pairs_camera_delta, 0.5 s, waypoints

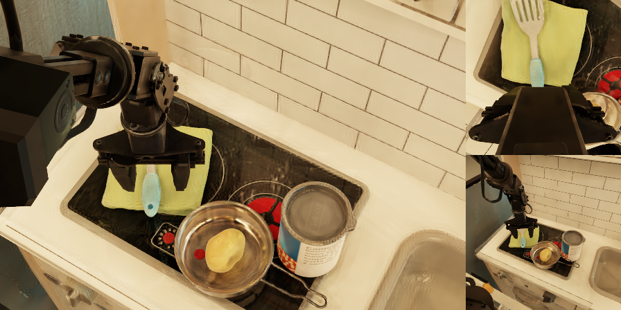R -76 18 672, 0 52 85, 100 0 0, 38. Camera 651, 0 -52 -85

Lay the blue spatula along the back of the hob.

position x=-9 y=+1 z=+14 rotation rx=+0.0 ry=-1.3 rz=-2.1 grip=-1
